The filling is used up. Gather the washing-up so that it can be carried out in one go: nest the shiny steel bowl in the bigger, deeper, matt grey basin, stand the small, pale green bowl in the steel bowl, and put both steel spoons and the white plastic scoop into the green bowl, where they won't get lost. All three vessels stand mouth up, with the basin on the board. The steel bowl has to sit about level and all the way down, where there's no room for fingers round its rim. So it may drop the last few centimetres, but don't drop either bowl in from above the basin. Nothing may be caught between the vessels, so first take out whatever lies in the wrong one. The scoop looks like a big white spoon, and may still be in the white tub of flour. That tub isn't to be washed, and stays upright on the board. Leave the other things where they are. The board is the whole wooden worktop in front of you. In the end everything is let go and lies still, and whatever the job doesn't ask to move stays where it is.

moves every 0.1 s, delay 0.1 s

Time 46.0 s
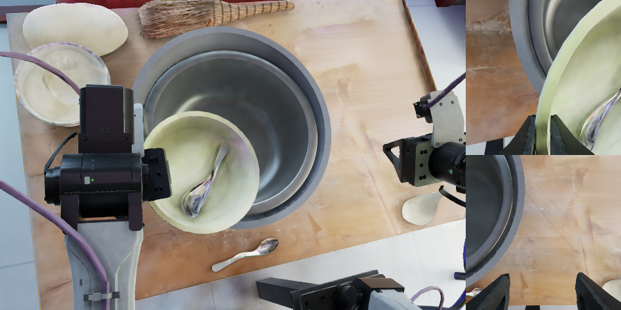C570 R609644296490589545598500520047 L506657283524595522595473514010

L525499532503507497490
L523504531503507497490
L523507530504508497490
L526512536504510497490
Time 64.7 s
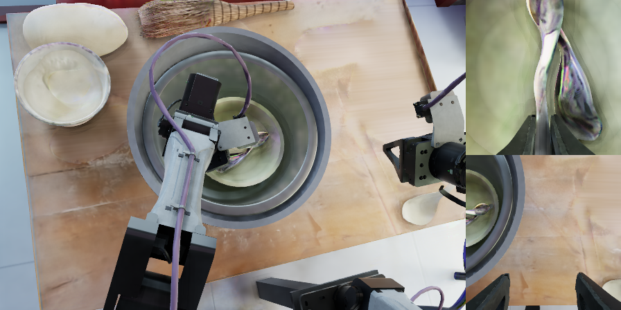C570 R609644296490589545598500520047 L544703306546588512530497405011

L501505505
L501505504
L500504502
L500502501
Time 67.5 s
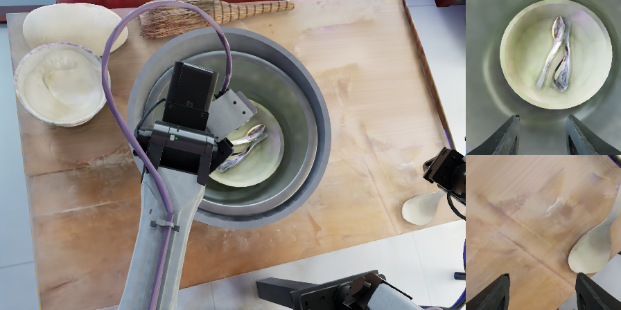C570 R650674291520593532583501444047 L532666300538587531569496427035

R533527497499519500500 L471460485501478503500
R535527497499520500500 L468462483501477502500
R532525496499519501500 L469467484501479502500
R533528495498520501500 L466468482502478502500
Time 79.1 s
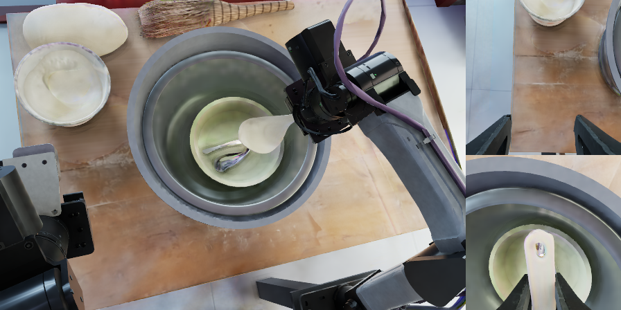C570 R574666315512597522551513415015 L476646270491588547598499521046

R479524506498501497490
R484527506498501497490
R489529505498501498490
R489536504497501497490
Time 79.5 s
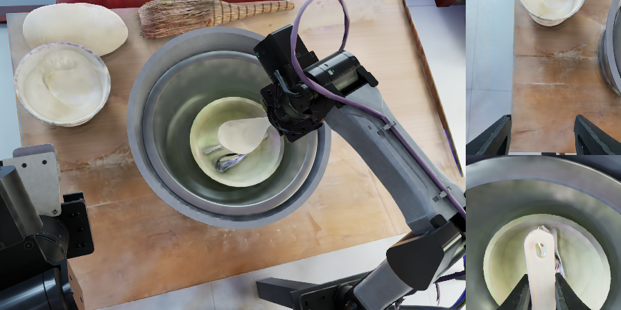C570 R567675316513597519552509415015 L476646270491588547598499521046

R492535501496500497490
R494535499495500497490
R497530498496500497490
R498528497496500497490
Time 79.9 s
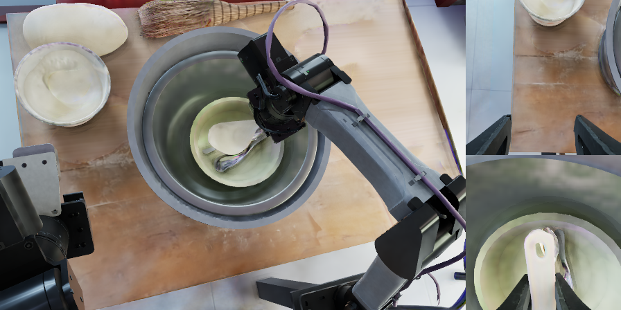C570 R565684318515598516552506415015 L476646270491588547598499521046

R499527496496500497490
R499524495496499498490
R499518495496499498490
R499515495496499498490
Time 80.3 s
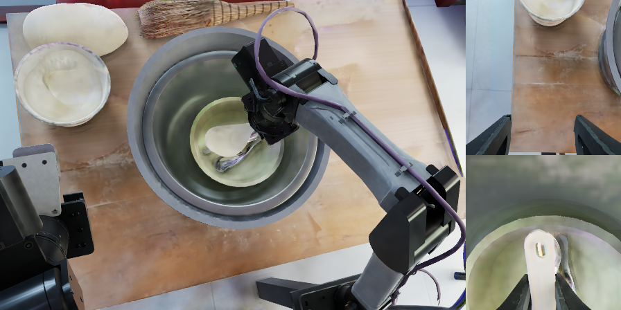C570 R565691318516598515551504414015 L476646270491588547598499521046

R500515495496499498490
R500516494496499497490
R501516493496499497490
R501517493496499497490
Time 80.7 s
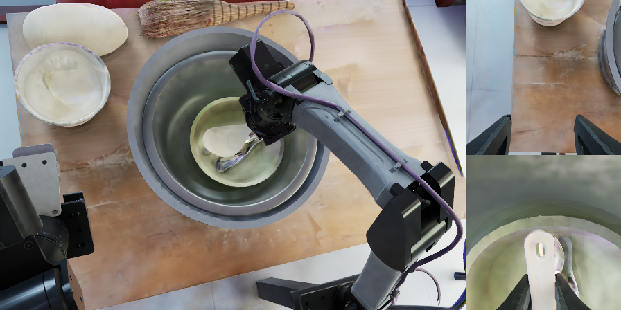C570 R564694319516598514551504414015 L476646270491588547598499521046

R501514493496499497490
R501511493496499497490
R501508493496499498490
R501507493496499498490
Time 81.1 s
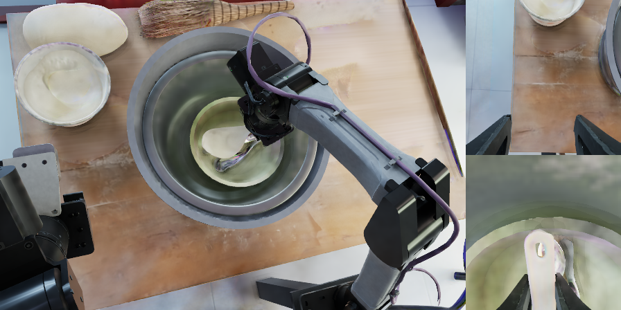C570 R564696319516598513551503414015 L476646270491588547598499521046

R502507493496499498490
R502506493496499497490
R502506493497499497490
R502504494497499498490
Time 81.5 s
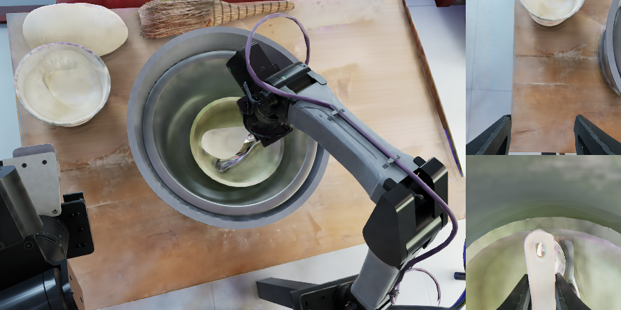C570 R564697318516598512552502414015 L476646270491588547598499521046

R502501495
R503500497
R502500498
hold
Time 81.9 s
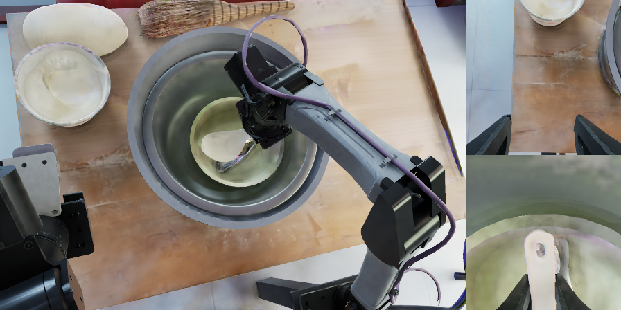C570 R564697317517598511552500415015 L476646270491588547598499521046

hold
hold
hold
R500500500500501500517
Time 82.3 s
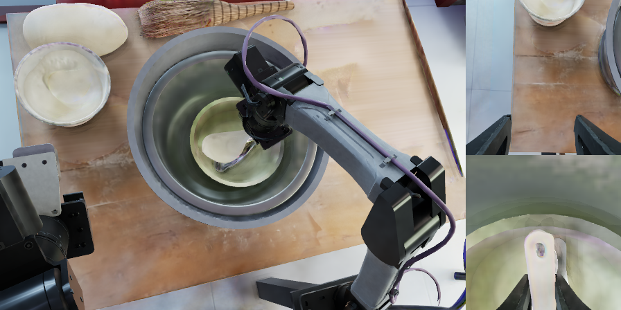C570 R565697317518598510552499415015 L476646270491588547598499521046

R500500501500501500517
R500500501500501500514
hold
hold
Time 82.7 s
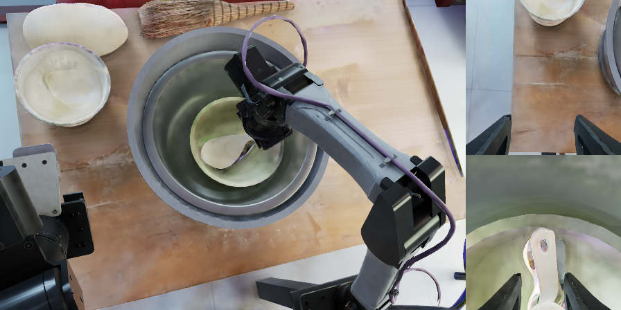C570 R565698317518598510552499415030 L476646270491588547598499521046

hold
R500490501
R500481501
R501462501503496500500
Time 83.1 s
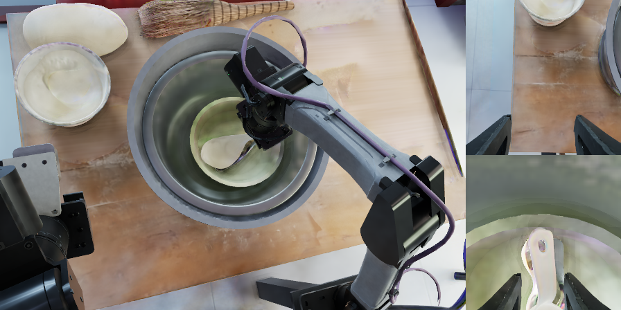C570 R565697316518598509552498415030 L476646270491588547598499521046

R503448501504492499500
R508432498506485498507
R513418497509480497507
R519414493510475496508
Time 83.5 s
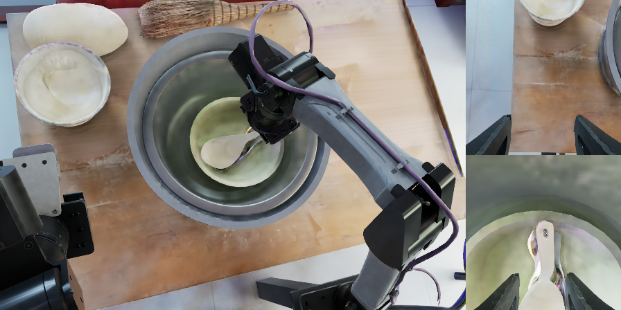C570 R565686317518598512558499419035 L476646270491588547598499521046

R523417492510473495505
R531430488508472494507
R537440487506471494505
R538456487505476494506
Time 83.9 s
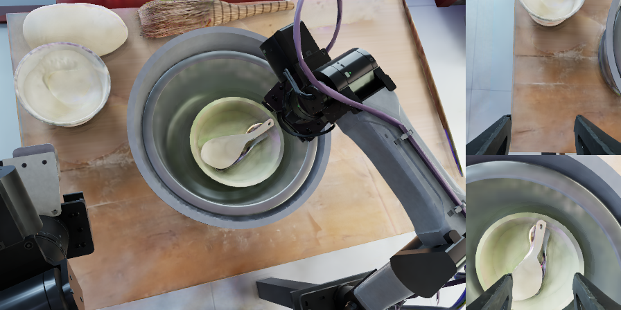C570 R570663314515596524577504436044 L476646270491588547598499521046

R535471490504481494500
R527484491502485495500
R520489494502487496500
R516489497503490497500
